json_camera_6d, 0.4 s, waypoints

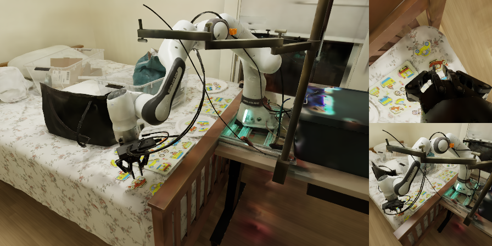R -192 206 971, 12 90 43, -88 29 -37, 29. Camera 718, 0 -87 -49
{"arm": {"position": [-0.192, 0.206, 0.971], "rotation": [0.460, 0.334, -0.822, -0.880, 0.293, -0.373], "gripper": 0.029}}

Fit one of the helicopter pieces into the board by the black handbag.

{"arm": {"position": [-0.194, 0.224, 0.982], "rotation": [0.459, 0.335, -0.823, -0.881, 0.293, -0.372], "gripper": 0.029}}
